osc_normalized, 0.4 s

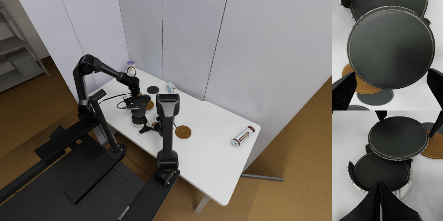R 184 11 48, 13 86 -49, 99 -15 0, 0. L 252 120 80, 12 13 -98, -69 72 1, 94. Camera -265 -489 890, 54 39 -74, 59 -81 0

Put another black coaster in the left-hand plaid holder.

[0.000, 0.000, 0.000, 0.000, 0.000, 0.000, 1.00, -0.047, -0.059, -0.004, 0.012, -0.017, -0.029, -0.61]
